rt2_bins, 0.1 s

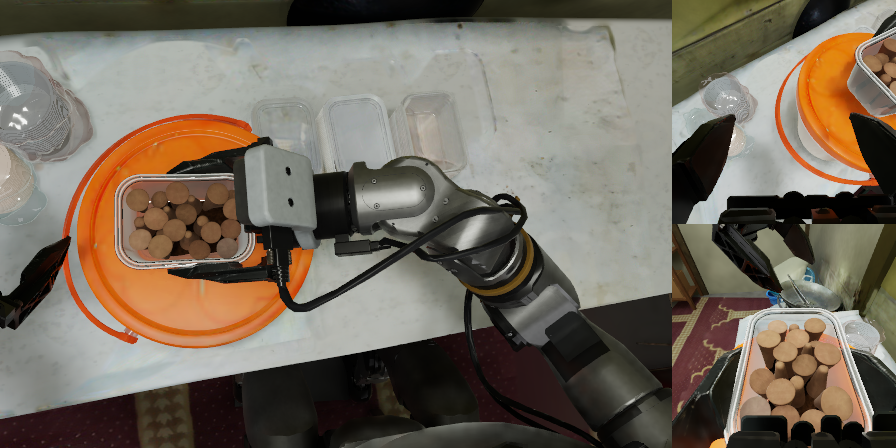R 233 223 270, -3 93 -36, 100 3 -1, 71. L 232 346 279, 69 -38 -62, -47 -88 2, 82. Camera 153 199 704, 17 -21 -96, -4 -98 21

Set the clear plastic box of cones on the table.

0 129 126 129 129 128 128 45 128 128 128 128 128 128 0
